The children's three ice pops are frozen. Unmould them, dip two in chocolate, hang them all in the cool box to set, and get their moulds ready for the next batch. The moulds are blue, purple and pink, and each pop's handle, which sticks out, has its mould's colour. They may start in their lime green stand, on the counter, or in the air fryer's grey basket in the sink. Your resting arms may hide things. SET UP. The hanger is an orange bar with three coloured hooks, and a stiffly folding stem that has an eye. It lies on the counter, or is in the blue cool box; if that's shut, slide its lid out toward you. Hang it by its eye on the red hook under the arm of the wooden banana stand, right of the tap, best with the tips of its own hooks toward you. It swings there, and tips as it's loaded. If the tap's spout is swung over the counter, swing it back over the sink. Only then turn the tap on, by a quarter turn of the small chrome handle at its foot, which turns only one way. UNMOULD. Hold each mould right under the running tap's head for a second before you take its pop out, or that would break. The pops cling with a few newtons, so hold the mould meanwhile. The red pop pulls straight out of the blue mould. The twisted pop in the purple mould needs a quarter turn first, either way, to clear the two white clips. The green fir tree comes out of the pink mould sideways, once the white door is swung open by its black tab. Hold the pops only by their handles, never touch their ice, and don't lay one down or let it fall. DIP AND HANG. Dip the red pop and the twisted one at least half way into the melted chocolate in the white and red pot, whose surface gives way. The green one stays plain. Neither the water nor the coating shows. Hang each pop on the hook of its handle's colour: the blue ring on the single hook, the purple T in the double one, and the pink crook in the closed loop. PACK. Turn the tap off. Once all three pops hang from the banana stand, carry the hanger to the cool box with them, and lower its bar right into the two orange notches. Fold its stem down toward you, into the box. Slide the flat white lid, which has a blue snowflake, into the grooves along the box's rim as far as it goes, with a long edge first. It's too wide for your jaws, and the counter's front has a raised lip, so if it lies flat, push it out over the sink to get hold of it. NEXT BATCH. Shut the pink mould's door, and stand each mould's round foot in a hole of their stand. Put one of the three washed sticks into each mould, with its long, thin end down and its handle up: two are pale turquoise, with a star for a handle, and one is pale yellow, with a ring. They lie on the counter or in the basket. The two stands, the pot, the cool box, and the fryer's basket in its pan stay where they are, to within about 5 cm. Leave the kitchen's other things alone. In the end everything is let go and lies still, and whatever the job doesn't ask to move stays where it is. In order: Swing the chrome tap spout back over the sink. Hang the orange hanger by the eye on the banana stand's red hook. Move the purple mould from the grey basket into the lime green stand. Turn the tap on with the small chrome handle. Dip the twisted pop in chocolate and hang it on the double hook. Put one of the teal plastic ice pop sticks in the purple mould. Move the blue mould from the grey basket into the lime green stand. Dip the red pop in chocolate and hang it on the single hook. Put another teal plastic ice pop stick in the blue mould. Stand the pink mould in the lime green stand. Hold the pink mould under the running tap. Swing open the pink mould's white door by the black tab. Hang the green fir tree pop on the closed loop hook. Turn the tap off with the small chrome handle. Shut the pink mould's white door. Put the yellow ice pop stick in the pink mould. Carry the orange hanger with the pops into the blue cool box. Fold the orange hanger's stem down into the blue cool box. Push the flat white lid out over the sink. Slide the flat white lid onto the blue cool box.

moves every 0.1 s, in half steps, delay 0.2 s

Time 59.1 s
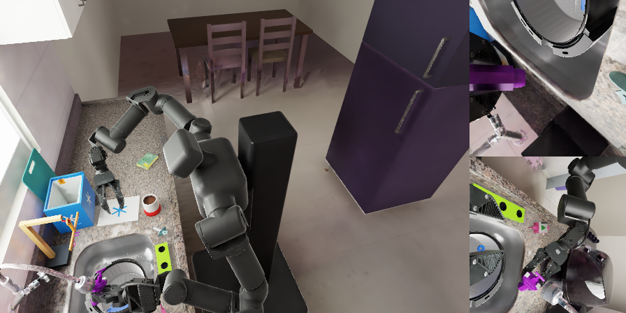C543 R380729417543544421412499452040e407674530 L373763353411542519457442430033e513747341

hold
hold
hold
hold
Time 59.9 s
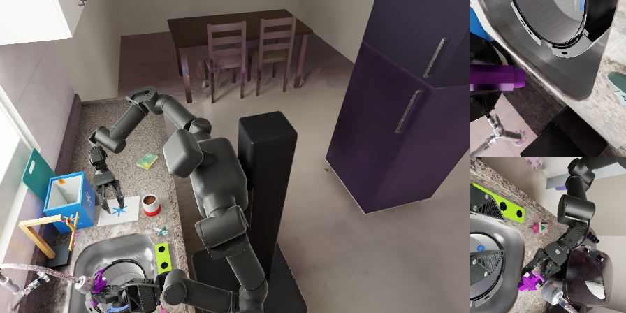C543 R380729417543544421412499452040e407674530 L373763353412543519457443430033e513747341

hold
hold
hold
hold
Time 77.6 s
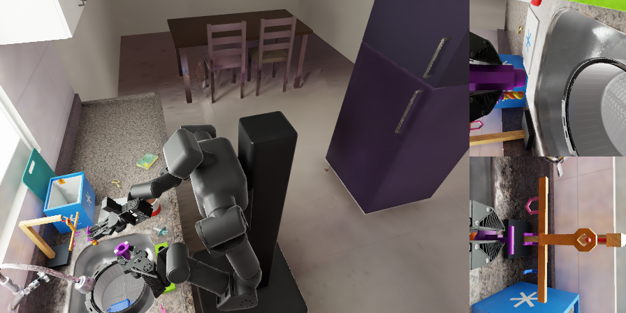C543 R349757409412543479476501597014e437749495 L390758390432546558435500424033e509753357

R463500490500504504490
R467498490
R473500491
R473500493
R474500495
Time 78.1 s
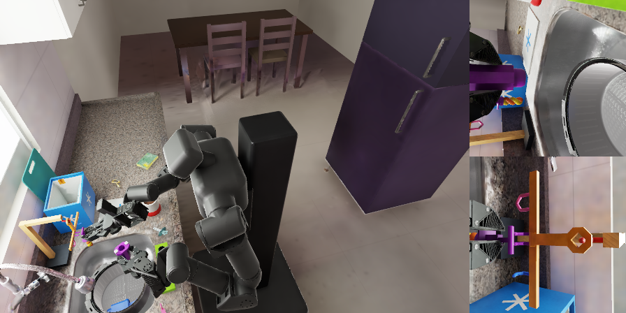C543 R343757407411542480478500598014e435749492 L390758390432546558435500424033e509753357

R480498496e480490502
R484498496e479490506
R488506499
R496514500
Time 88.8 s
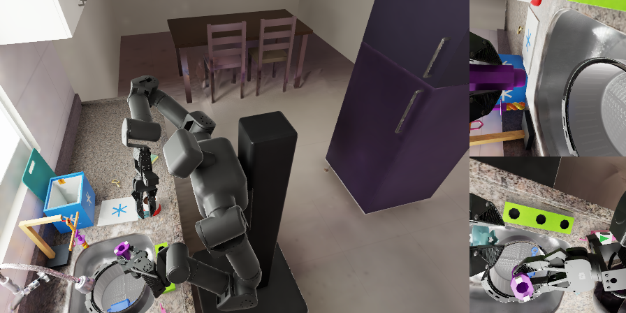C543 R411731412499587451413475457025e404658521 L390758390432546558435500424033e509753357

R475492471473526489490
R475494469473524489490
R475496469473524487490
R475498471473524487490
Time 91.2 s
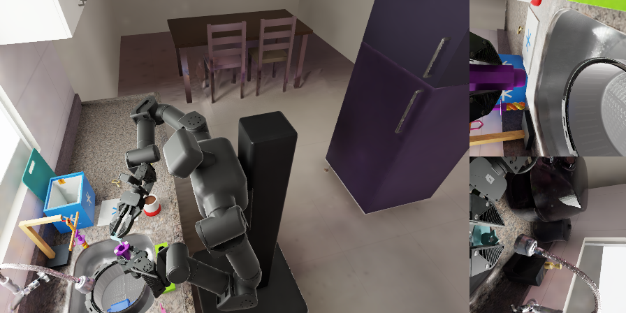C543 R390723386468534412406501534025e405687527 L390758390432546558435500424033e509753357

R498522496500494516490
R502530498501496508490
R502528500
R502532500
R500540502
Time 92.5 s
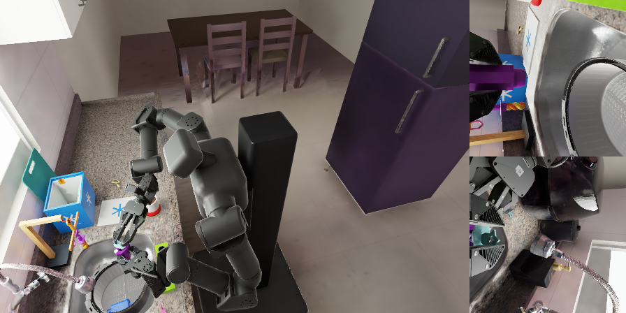C543 R390737386468532411405493532025e405694526 L390758390432546558435500424033e509753357

R502516500
R502514500
R500508500500498500520
R502504498500498500520
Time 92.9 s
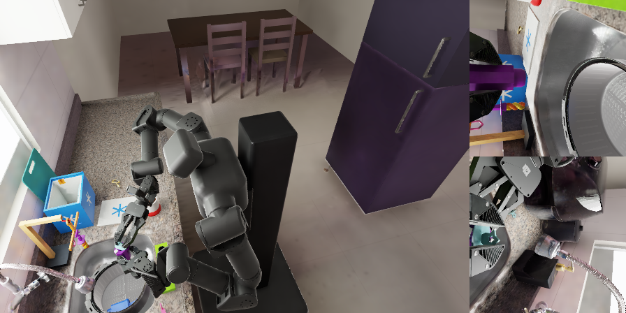C543 R390740386468532411406494532025e406696526 L390758390432546558435500424033e509753357

R500500500500500500517
R500500500500500500507
hold
hold
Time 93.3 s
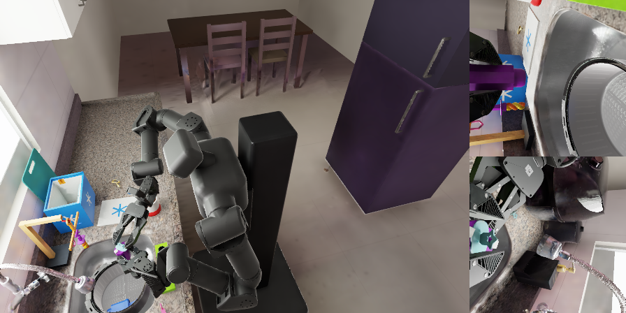C543 R390741386468532411405494531042e406696526 L390758390432546558435500424033e509753357

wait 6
R508468521
R515434544
R505438545502490500500
R492464535502482502500
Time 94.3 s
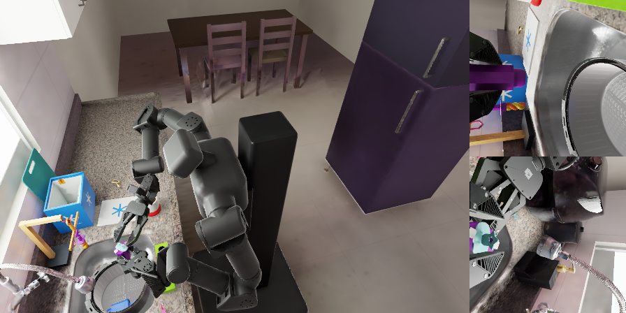C543 R391737389469533411405494531044e408694529 L390758390432546558435500424033e509753357

R474484535504476502500
R470494539504470500500
R462496540504470500500
R462498540504470500500
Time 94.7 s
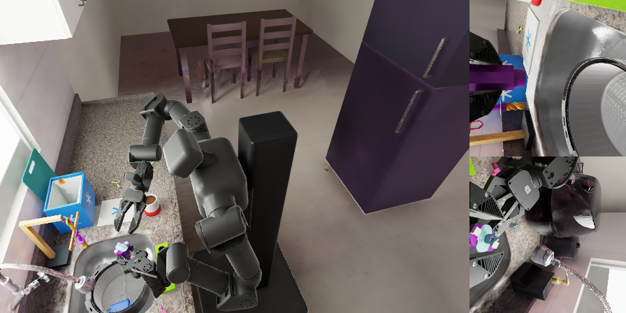C543 R392731396485535407401495514044e416687538 L390758390432546558435500424033e509753357

R464498538506468501500
R464498536506468501500
R464496534504466500500
R466498535504466498500
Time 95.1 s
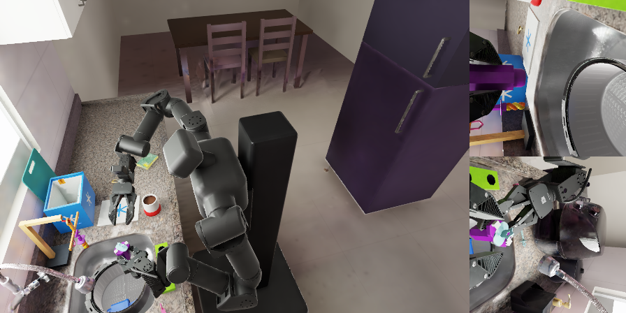C543 R387732404509538408401496488044e418685540 L390758390432546558435500424033e509753357

R474500519502482500500
R478498516502486502500e485510486
R486500521504478498500
R480500520502480498500
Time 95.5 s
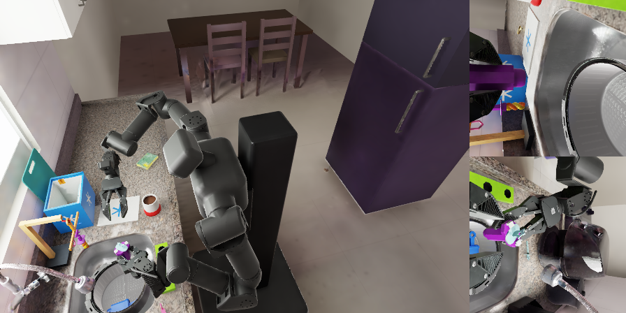C543 R382731410528540413405497469044e414685536 L390758390432546558435500424033e509753357

R487500509500490500500
R489500509502492500500
R493500511502488500500
R489498511502488500500
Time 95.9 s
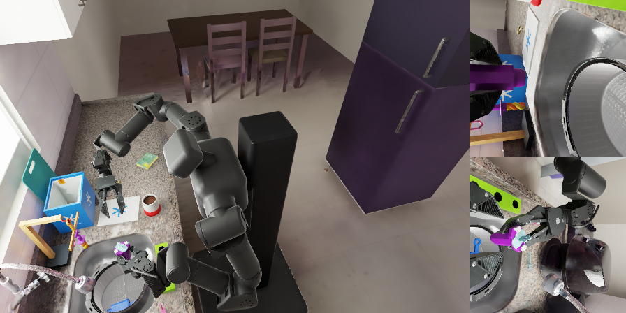C543 R380732414538541417409499458044e410686533 L390758390432546558435500424033e509753357

R489498511502488500500
R489498509500488500500
R489498509500490500500
R494500503
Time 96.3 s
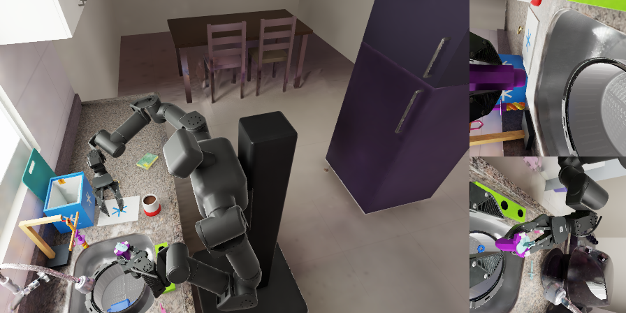C543 R379732417546542422414500449044e408686530 L390758390432546558435500424033e509753357

hold
hold
hold
hold
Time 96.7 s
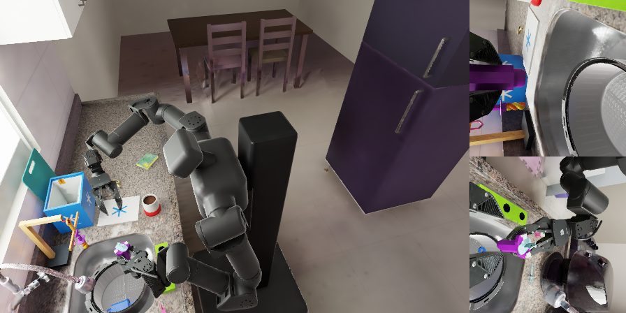C543 R378732417548542423415500447044e406687529 L390758390432546558435500424033e509753357

L511506507500502500490e516498504
L539524526498510500490e547488509
L577542548498520500490e585476515
L609552568500528498490e609462516
L623548571500528496490e609452516
L612536562500524496490e593450512
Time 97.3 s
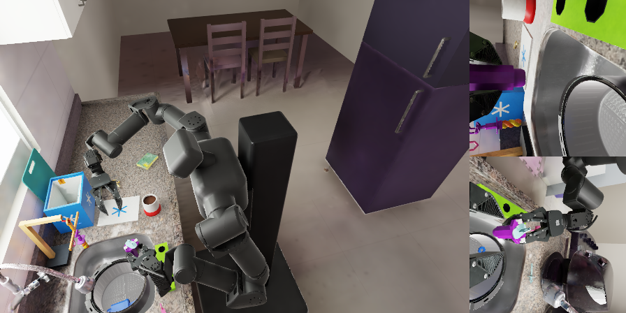C543 R378731417548542423415500447044e406687529 L397761395436545562430498429033e517751359

L580520545502518496490e560464506
L538510520500508498490e526482503
L510502505
hold
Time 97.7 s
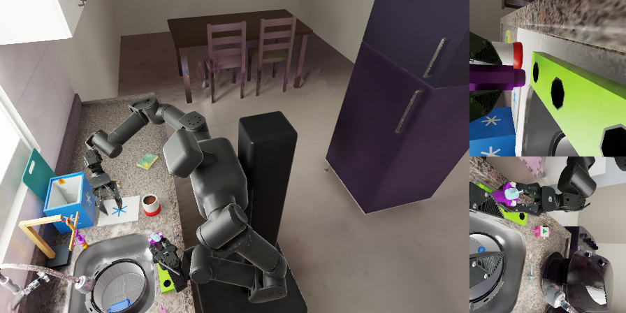C543 R378731417548542423415500447044e406687529 L418768407448546572419500442033e534743361

hold
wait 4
L504506500
L506510501498502498490
L506514501
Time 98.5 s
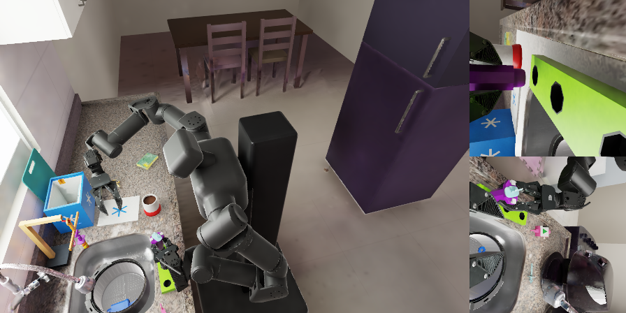C543 R378731417548542423415500447044e406687529 L418768408449546572418500442033e535742361

L504510502
L502510502
L502512500
L500512500
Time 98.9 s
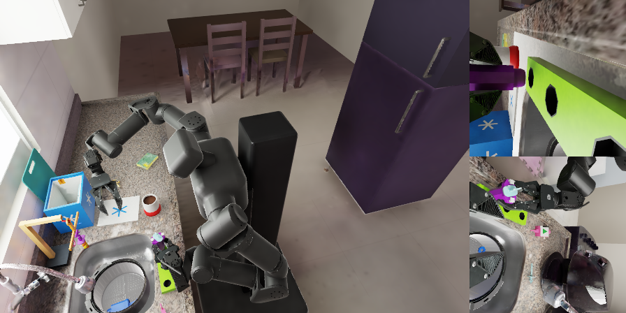C543 R378731417548542423415500447044e406687529 L419770408449547572418500443033e536742361

L500512500
L500510500
L500506500
L500506500
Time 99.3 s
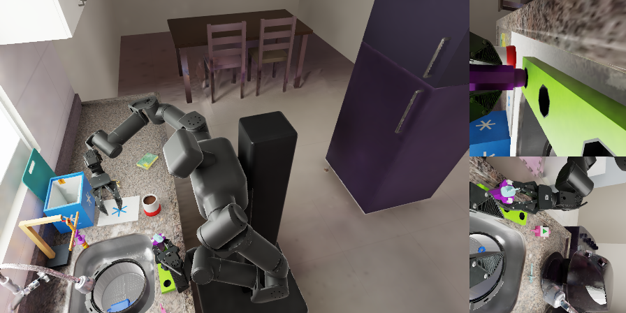C543 R378731417548542423415500447044e406687529 L419772408449547572418500443033e536742361

L500508500
L500510500
L502510500
L502510500
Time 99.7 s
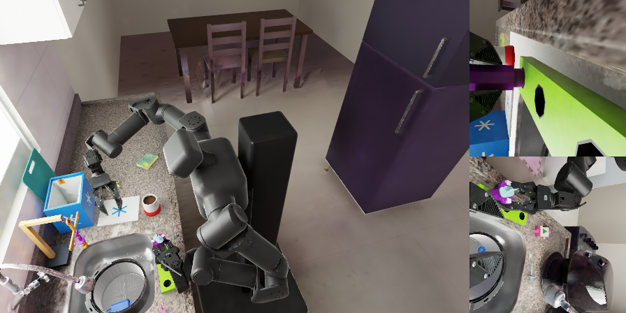C543 R378731417548542423415500447044e406687529 L419773408450547572418500443033e536742361

L502510498
L502512498
L502514498
L502512498
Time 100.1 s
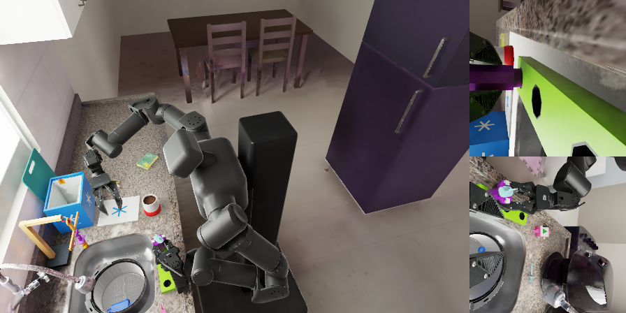C543 R378731417548542423415500447044e406687529 L419774408449547573418499443033e536742361

L502510498
L502508498
L502506498
L502506498
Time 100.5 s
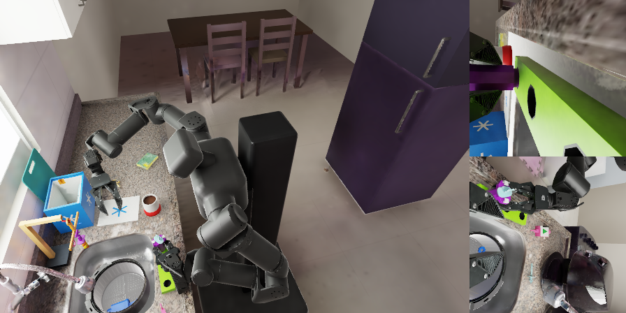C543 R378731417548542423415500447044e406687529 L419775408449547573418499443033e536742361

L502506498
L502506498
L502504498
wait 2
L500502498498500500523
L500502498498500500523
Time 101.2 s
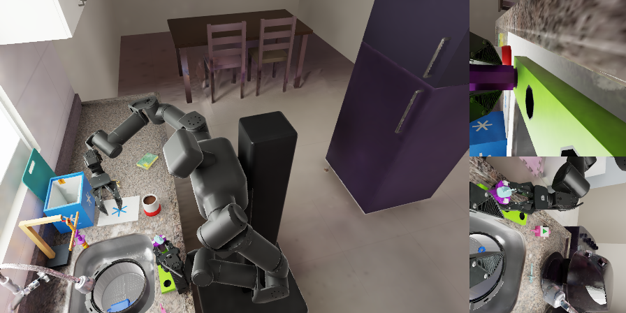C543 R378731417548542423415500447044e406687529 L419775408449547573418500443033e536742361

L500500500500500500521
L500496502500500500509
hold
hold
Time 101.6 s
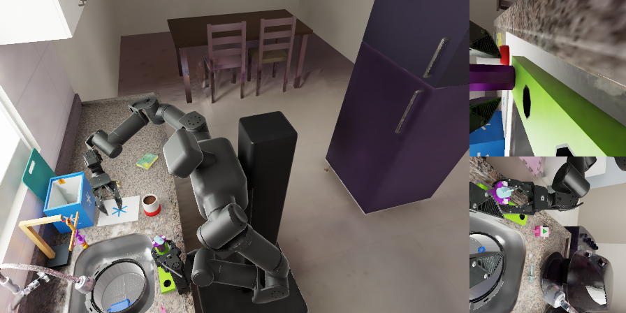C543 R378731417548542423415500447044e406687529 L419776408450548572418500443053e536742361

hold
hold
L505492492
L510488483
L515488475
